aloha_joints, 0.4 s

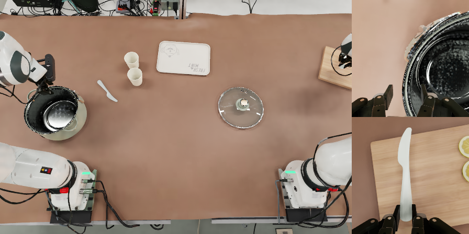R joints -13 26 -16 -120 15 159 -7, 564 -846 91, 22 -14 -97, -54 -84 0, 23. L joints -10 -4 29 -151 5 147 91, 409 666 123, 0 0 -100, -97 -23 0, 51. Camera -93 68 1033, 36 -1 -93, -1 -100 1
[-0.177, -0.074, 0.502, -2.630, 0.093, 2.570, 1.588, 0.57, -0.219, 0.450, -0.284, -2.096, 0.269, 2.776, -0.126, 0.26]

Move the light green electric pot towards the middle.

[-0.184, -0.021, 0.502, -2.640, 0.041, 2.629, 1.621, 0.58, -0.219, 0.450, -0.284, -2.093, 0.269, 2.774, -0.126, 0.00]
